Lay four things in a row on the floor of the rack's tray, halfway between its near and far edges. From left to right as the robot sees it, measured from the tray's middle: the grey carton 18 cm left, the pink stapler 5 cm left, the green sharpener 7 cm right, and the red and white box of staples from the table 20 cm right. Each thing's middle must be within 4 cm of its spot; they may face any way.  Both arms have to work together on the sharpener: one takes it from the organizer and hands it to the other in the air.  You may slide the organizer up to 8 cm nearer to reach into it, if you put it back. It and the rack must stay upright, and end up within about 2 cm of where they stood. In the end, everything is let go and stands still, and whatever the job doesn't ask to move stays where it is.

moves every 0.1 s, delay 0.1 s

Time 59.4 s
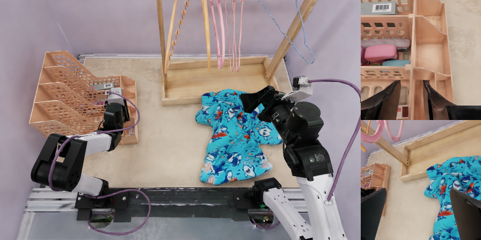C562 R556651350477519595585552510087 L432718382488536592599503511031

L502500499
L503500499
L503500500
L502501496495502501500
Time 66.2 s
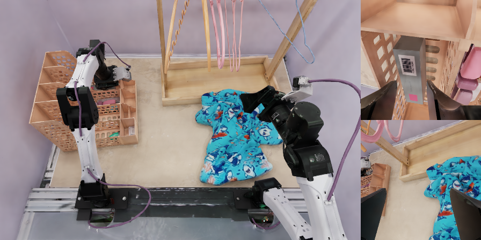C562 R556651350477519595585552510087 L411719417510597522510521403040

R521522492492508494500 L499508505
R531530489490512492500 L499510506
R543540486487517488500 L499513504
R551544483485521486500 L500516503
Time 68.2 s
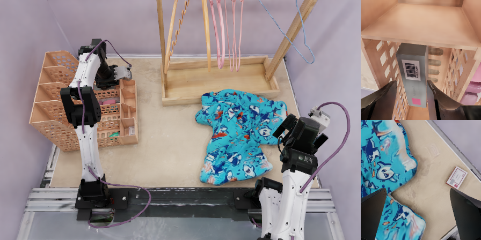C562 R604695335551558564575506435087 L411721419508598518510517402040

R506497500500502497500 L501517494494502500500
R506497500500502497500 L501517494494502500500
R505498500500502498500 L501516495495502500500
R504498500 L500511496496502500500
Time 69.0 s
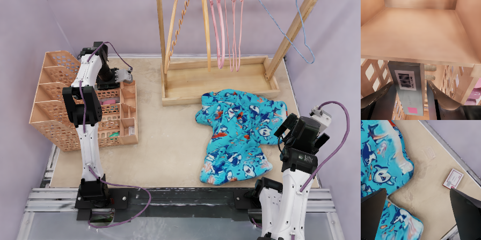C562 R606695335553557563574504433087 L411725418508599513508513401040

hold
R500499500501500500495 L500500500500500500460
R500499500501500500495 L500500500500500500460
L500500500500499500465
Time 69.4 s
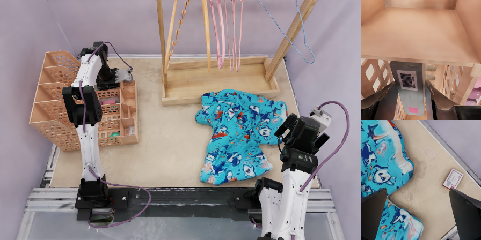C562 R606695335553556563574504433083 L411725418508599513507513401035

L501500500500499500465
L500500500500499500465
hold
R503504497500503500480 L501495499
R507507495501507501480 L502489498501499500490
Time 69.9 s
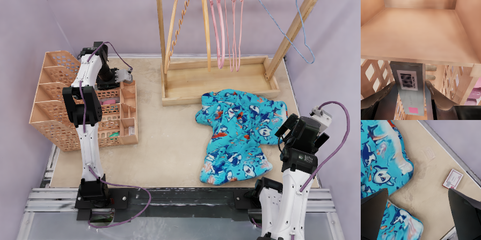C562 R606695335554556563574504433080 L411725418508599513507513401035

R515516489501514502486 L503481499504499500490
R522522484501520502500 L504474500506499500490
R528529480501526503500 L506464501509499499490
R530532478501528503500 L509453501512500499490
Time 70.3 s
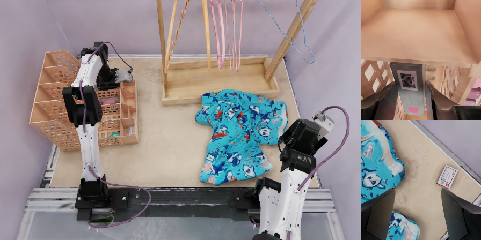C562 R611700332560558555565504425063 L411725417508599513507512401035

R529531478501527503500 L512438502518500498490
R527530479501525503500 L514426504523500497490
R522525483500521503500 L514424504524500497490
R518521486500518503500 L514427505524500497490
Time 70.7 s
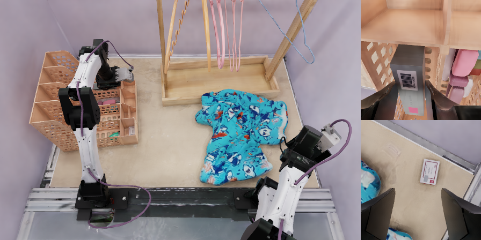C562 R619710325570561537544504410063 L414715415509598520506519402035

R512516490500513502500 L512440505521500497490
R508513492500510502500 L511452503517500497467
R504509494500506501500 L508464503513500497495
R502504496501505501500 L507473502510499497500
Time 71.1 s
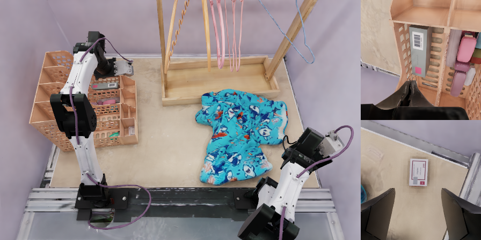C562 R622716322572564527533503406063 L417700414510593534505534406000

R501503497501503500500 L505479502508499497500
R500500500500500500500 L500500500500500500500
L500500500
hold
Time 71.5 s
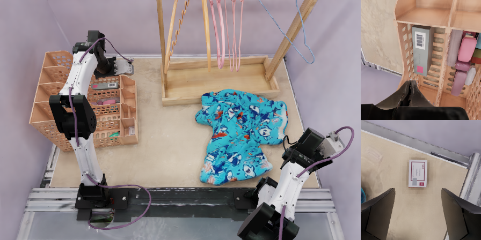C562 R623716322572563527532504405063 L418698414510593535505535406000

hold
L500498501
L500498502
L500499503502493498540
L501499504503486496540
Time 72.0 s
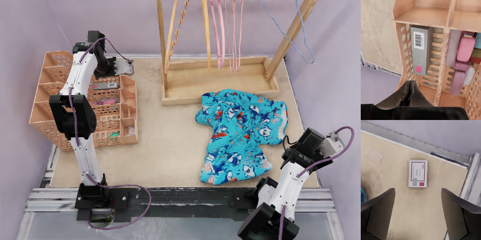C562 R623716322572563527532504405063 L418699414510593535506534406007

L503502507504475494535
L506504509505467492500
L508507512505457490500
L510510513506451488500
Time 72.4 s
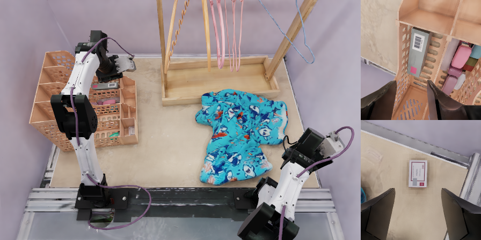C562 R623716322572563527532504405063 L419699414508592537525534410041

L510510514506446487500
L510508514507444487500
L509506515508444488500
L509506513507444488500
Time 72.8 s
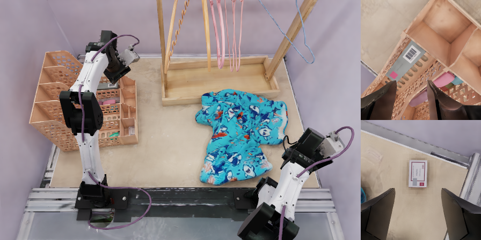C562 R623716322572563527532504405063 L423704416499592540566531431041

L509508509506446489500
L509508507505448489500
L507508504503455491500
L506507504503460492500
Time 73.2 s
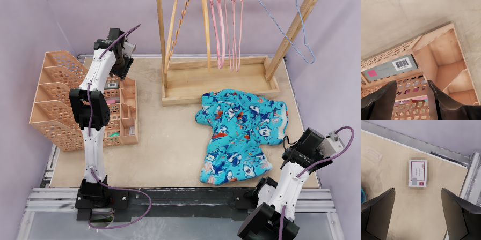C562 R623716322572564527532503405063 L428708419488590542594524475041

L504505503502468494500
L502504502502474496500
L501502502502482498500
L500501502502487499500
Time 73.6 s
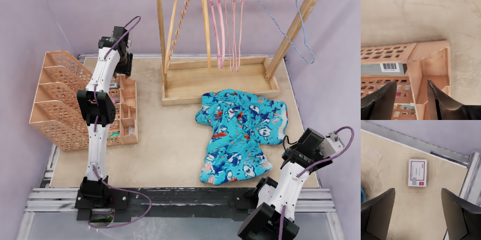C562 R623716322572564527532503405063 L431710421484590540598518500041

L499499502502492500500
L497498502502494501500
L496498501501496502500
L496498501501497502500
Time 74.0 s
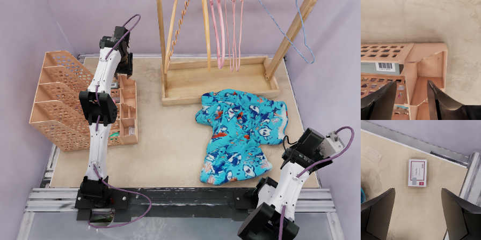C562 R623716322572564527532503405063 L431710421483590539599516505041

L496498502501497502500
L496499500501497502500
L497499501501498502500
L498500500
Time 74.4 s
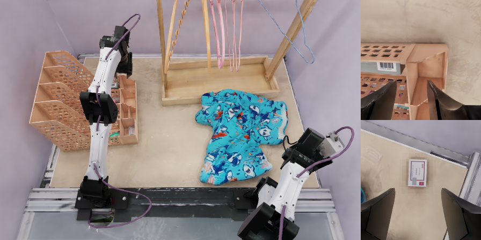C562 R623716322572564527532503405063 L431710421482590539598517506041

L499497502
L500497502
L500496503
L501493503
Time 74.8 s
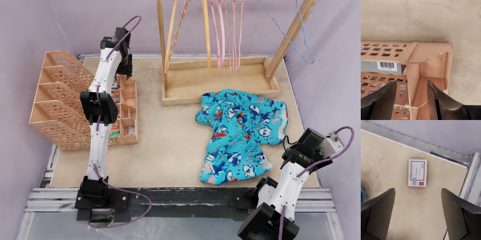C562 R623716322572564527532503405063 L430712420480591538598519507041

L501492503
L501493502
L500493501
L500494500
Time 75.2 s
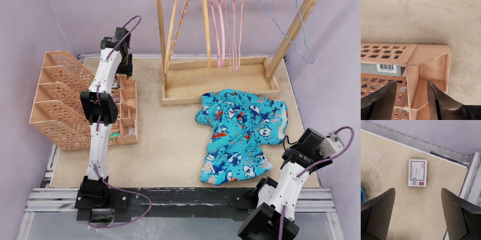C562 R623716322572564527532503405063 L430712421480590539598519507041

L500494500
L500494500
L500496500
L500497500
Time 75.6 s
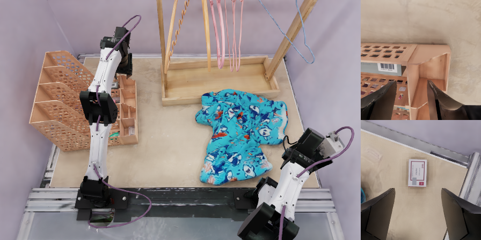C562 R623716322572564527532503405063 L430711421480590539598518507041

L500497500
L501501504503500500500
L501506507505500499500
L501515504504500499500
L501519504504499499500
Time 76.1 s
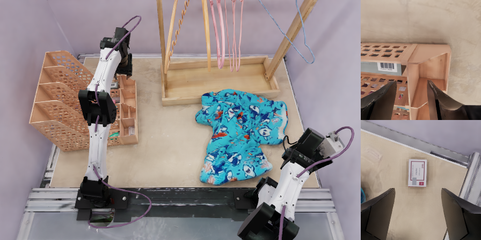C562 R623716322572564527532503405063 L430711420480590540598518507041

L501523504503499500500
L501525503501499500500
L500523502
L500520502
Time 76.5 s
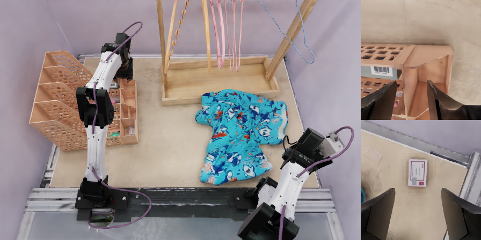C562 R623716322572564527532503405063 L430717419481589540598518507041

L499518501
L499516502
L498515502
L498515502501500501500
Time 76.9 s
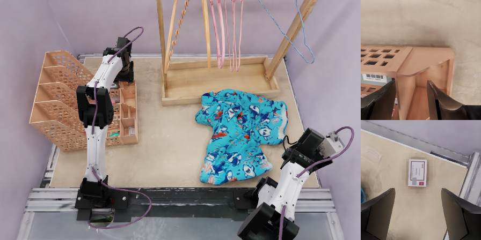C562 R623716322572564527532503405063 L430722419480590540598518507041

L495513500500500503500
L493511499499500504500
L493508497499499504500
L493508496499500504500
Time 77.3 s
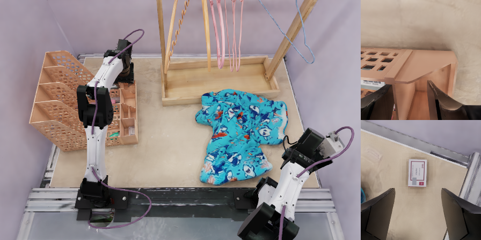C562 R623716322572564527532503405063 L430724419479589541598519508041

L493508493498500504500
L493507493499500504500
L492505493499500504500
L492505493499500505500
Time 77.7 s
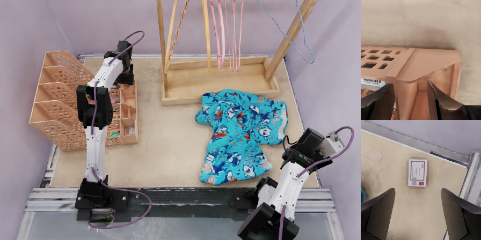C562 R623716322572564527532503405063 L429725418478589540597521508041

L491505493498501505500
L491506492498501505500
L491506491498501505500
L491507490498501505500
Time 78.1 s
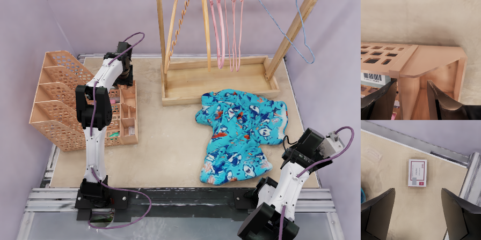C562 R623716322572564527532503405063 L428725417476588540597523508041

L492506493498500504500
L494506495498500503500
L497504497498500501500
L499501496497501500500
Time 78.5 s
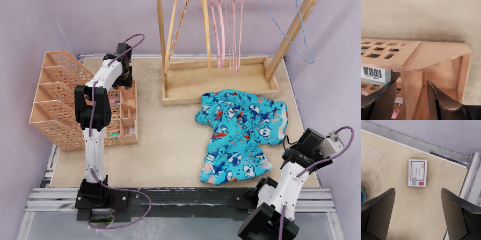C562 R623716322572564527532503405063 L427725415475588540597524508041

L500497495496501499500
L500493494496500499500
L500484492495500499500
L500479489493501499500
L501472490494502498500
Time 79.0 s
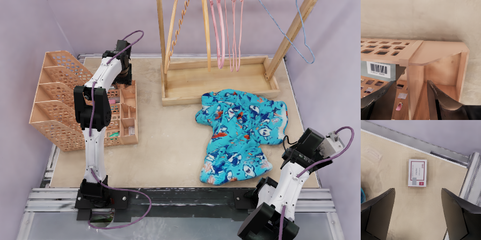C562 R623716322572564527532503405063 L427719416475588541597524508041

L502470493494504498500
L501478496494514498500
L500486499494525500500
L496506497491539502500
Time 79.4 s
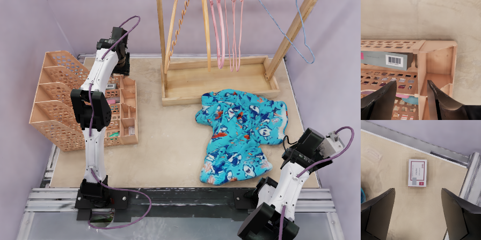C562 R623716322572564527532503405063 L429705418479586546597522504041

L494512495490550503500
L489512493491556503500
L487508495493559501500
L489508495494561501500
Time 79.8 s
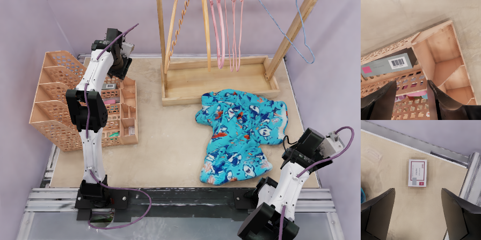C562 R623716322572564527532503405063 L426706416495590542590523462041

L493509493494562500500
L494513489492561499500
L494515485491559499500
L494514486491552498500
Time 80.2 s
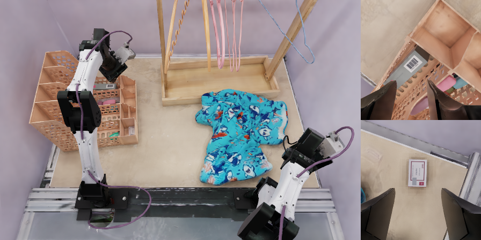C562 R623716322572564527532503405063 L420704417516592536552523418041

L495517489491546498500
L497525490489537497500
L499532490488531497500
L500533491488521496500
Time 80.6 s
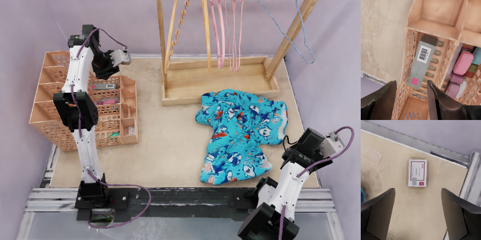C562 R623716322572564527532503405063 L417700418523592530522526406041

L500530493490514496500
L502526493491509495500
L503526492491506495500
L503526492491504494500
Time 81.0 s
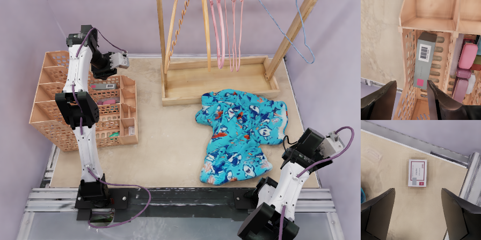C562 R623716322572564527532503405063 L417701419525593526509524403041

L503528492491502494500
L503528493491502494500
L503528493491501494500
L502526493492501495500
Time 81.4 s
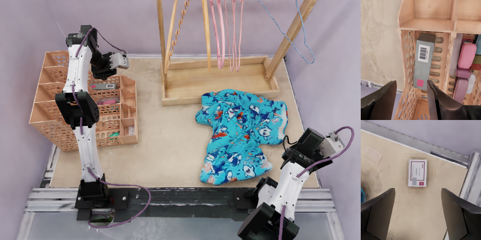C562 R623716322572564527532503405063 L417702418527593524507523403041

L502518494494501497500
L502507496497501498500
L503500498
hold
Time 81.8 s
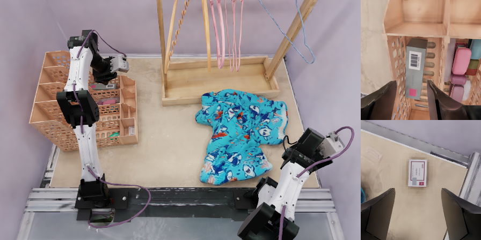C562 R623716322572564527532503405063 L417708417531594518507516402041

hold
L500498502
L500498502
L500498502
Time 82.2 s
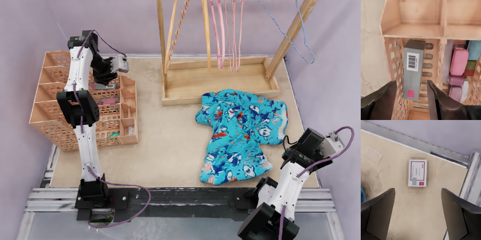C562 R623716322572564527532503405063 L417708416531594517507515401041

hold
hold
hold
hold
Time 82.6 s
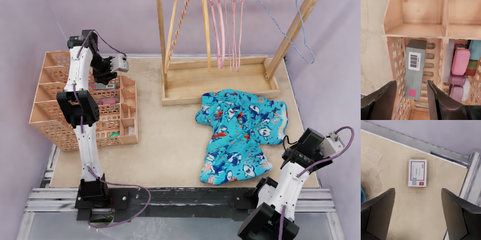C562 R623716322572564527532503405063 L417708417531593518507516402041

hold
L494505504502499504500
L489508509504498508500
L486516510504498512500
L482514511506498515500
L483510510507498515500
L486504509508499515500
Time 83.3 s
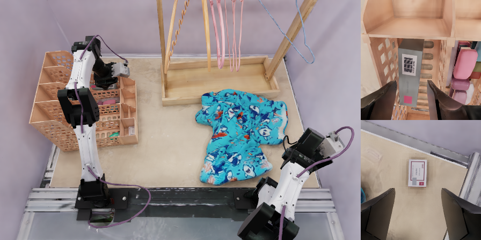C562 R623716322572564527532503405063 L414718416524596514507512401041

L492492508508500512500
L496486506508500509500
L497485504506499506500
L497485503506499505500
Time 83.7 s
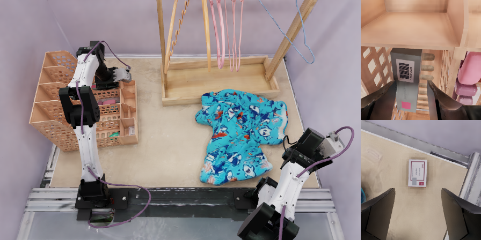C562 R623716322572564527532503405063 L412723417516598515506514401041

L497484503505499504500
L498484503505499503500
L498484503505499503500
L499484503505499503500
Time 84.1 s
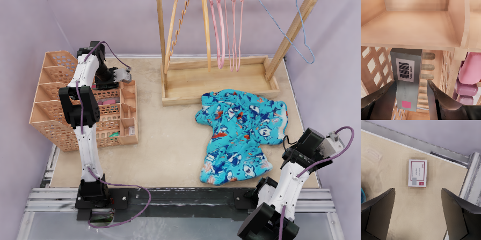C562 R623716322572564527532503405063 L412723417514598515505515401041

L499484503504500502500
L500486503504500502500
L500491502
L500497502
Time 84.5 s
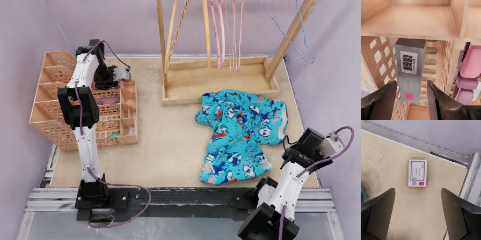C562 R623716322572564527532503405063 L411719417512597519505518402041

hold
L500505499
L501505499
L501505499
L501504499
L500504499
L500504499
L500504499
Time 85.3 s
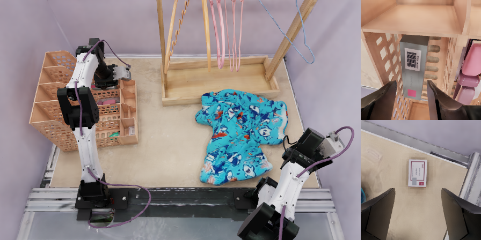C562 R623716322572564527532503405063 L411718418512597520505520402041

L500503500
L500502500
hold
L500504501
L500506503
L500508503
L500510503
L500512504
L500514503
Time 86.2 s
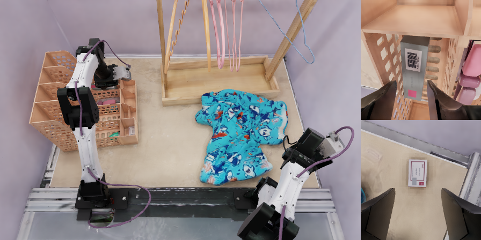C562 R623716322572564527532503405063 L411718418512597521505520402041

L500516502
L500517501
L500517500
L500517500
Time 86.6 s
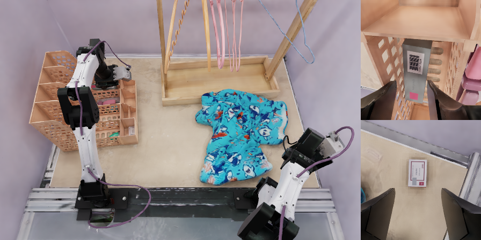C562 R623716322572564527532503405063 L411719419512597521505521402041

L500517500
L500516500
L500515499
L500513499
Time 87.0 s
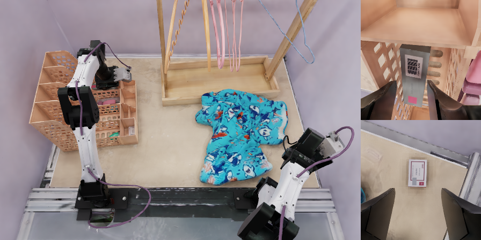C562 R623716322572564527532503405063 L411721419512597521505521402041

L500512495494499500500
L499511490491498501500
L500511490489497501500
L500510488488497501500
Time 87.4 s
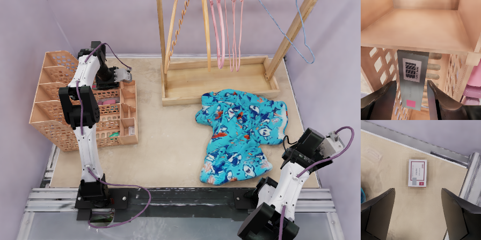C562 R623716322572564527532503405063 L411723419511598519506518402041

L501507493490498501500
L501506497492498502500
L500506497494499501500
L500506498496500501500
